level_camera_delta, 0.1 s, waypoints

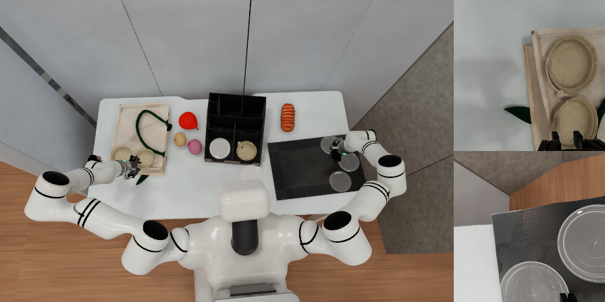R 460 1258 442, 1 98 18, -2 18 -98, 5. L -383 1158 355, 6 94 34, 15 -34 93, 23. Camera 1278, -1 94 34, 100 1 0

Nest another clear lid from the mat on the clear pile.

R490450490518501500495 L500500500500500500499
